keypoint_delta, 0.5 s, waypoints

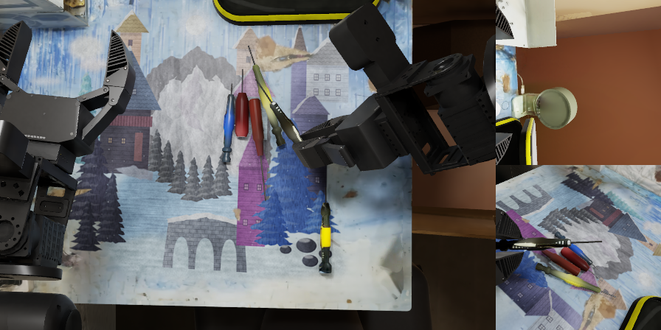R 6 750 18, -62 77 -14, 57 57 59, 14. L -242 629 151, 12 26 96, 99 -1 -12, 94. Camera 853, -9 100 -1, 100 9 0

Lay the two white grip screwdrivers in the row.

R470492452564546503562523471
